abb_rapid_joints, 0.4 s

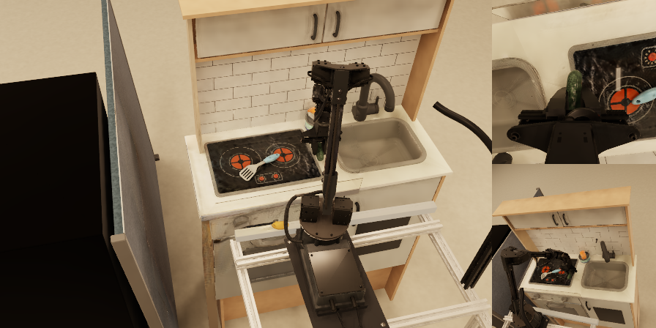R joints -15 25 25 2 38 -12, 300 -77 54, 1 -1 -100, 8 100 -1, 19. Camera -592 247 980, 68 -10 -73, -15 -99 0
MoveAbsJ [-14.8,25.5,24.5,1.6,38.4,-12.4], vmax, fine, tool0;
g_MoveTo 18.5;

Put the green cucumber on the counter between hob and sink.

MoveAbsJ [-18.9,30.2,21.7,1.8,36.5,-16.1], vmax, fine, tool0;
g_MoveTo 0.0;
